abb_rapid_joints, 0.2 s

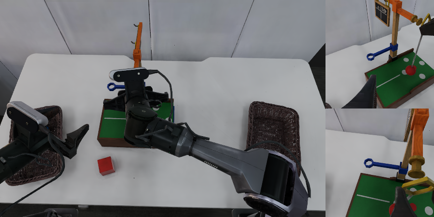R joints 66 107 -98 -51 60 72, 336 58 333, 76 16 -63, 17 -98 -3, 37. L joints 13 40 -36 -56 50 67, 234 215 363, 78 -46 -42, -51 -86 -1, 91. Camera -20 -15 884, 48 -1 -88, -1 -100 1
T_ROB_R: MoveAbsJ [65.6,107.1,-97.9,-50.7,60.5,72.3], vmax, fine, tool0;
T_ROB_R: g_MoveTo 37.4;
T_ROB_L: MoveAbsJ [13.5,39.7,-36.2,-56.3,49.8,66.5], vmax, fine, tool0;
T_ROB_L: g_MoveTo 91.2;

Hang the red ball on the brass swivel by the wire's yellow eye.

T_ROB_R: MoveAbsJ [64.6,108.8,-100.0,-51.2,60.7,71.3], vmax, fine, tool0;
T_ROB_R: g_MoveTo 0.0;
T_ROB_L: g_MoveTo 92.0;
